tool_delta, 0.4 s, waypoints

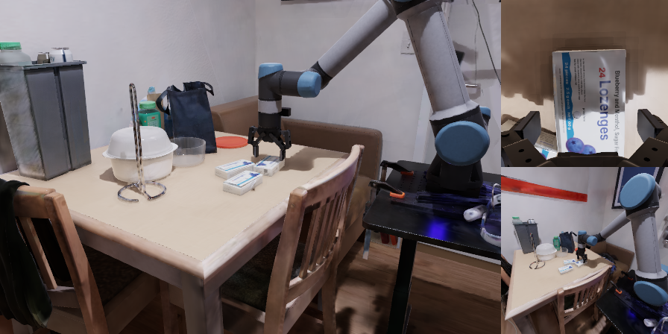R 62 401 1220, 0 100 0, 90 0 -43, 85. Camera 446, 0 34 94, 100 0 0

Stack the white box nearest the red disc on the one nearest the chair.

R501501521499500500473
